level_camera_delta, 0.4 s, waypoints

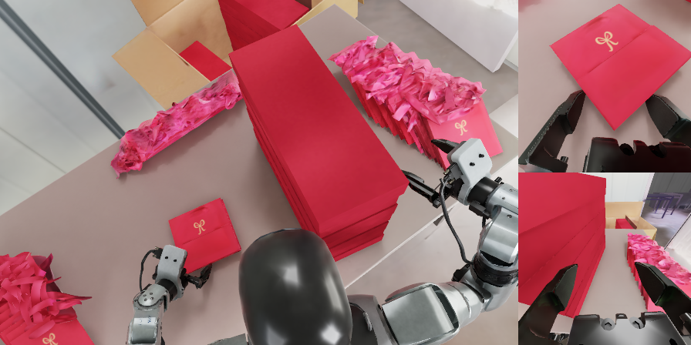R 192 607 313, -61 27 75, 78 1 63, 82. L -297 818 194, 24 69 68, 93 2 -36, 82. Camera 829, -15 88 45, 99 17 0

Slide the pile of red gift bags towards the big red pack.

R500500500 L534506522498495499500
